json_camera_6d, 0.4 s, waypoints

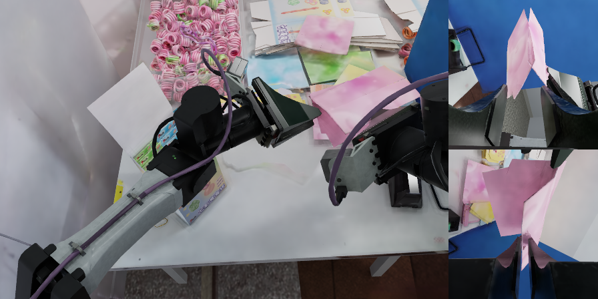R 242 -48 571, -32 -31 89, -37 -83 -42, 9. L 143 -57 620, 89 -42 18, 5 -31 -95, 42. Camera 855, -13 -53 -84
{"right": {"position": [0.242, -0.048, 0.571], "rotation": [-0.874, 0.462, -0.151, -0.365, -0.829, -0.423], "gripper": 0.009}, "left": {"position": [0.143, -0.057, 0.620], "rotation": [-0.451, -0.855, 0.254, 0.046, -0.307, -0.951], "gripper": 0.042}}

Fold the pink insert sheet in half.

{"right": {"position": [0.242, -0.048, 0.571], "rotation": [-0.873, 0.462, -0.153, -0.365, -0.829, -0.423], "gripper": 0.000}, "left": {"position": [0.128, -0.052, 0.612], "rotation": [-0.441, -0.868, 0.226, 0.027, -0.265, -0.964], "gripper": 0.087}}
